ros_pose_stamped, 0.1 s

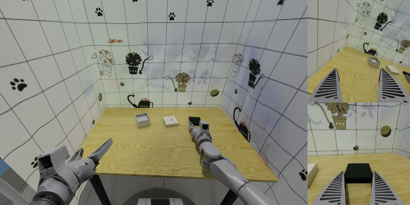R 549 -267 16, 96 -12 -24, -12 -99 0, 78. L 218 265 184, 94 2 -34, 13 -94 31, 118. Base. Camera -122 26 596, 86 0 -52, 0 -100 -1
right_pose: {position: {x: 0.5494, y: -0.2668, z: 0.0162}, orientation: {x: 0.786, y: -0.049, z: 0.615, w: 0.038}}
right_gripper: {position: 0.0782}
left_pose: {position: {x: 0.2178, y: 0.2646, z: 0.1845}, orientation: {x: 0.808, y: 0.142, z: 0.565, w: 0.090}}
left_gripper: {position: 0.1184}
base: {forward: 0.0000, left: 0.0000, turn_left: 0.000}

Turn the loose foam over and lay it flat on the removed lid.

right_pose: {position: {x: 0.5512, y: -0.2543, z: 0.0440}, orientation: {x: 0.784, y: -0.081, z: 0.616, w: -0.004}}
right_gripper: {position: 0.0738}
left_pose: {position: {x: 0.2177, y: 0.2647, z: 0.1845}, orientation: {x: 0.808, y: 0.142, z: 0.565, w: 0.090}}
base: {forward: -0.0001, left: -0.0001, turn_left: 0.000}
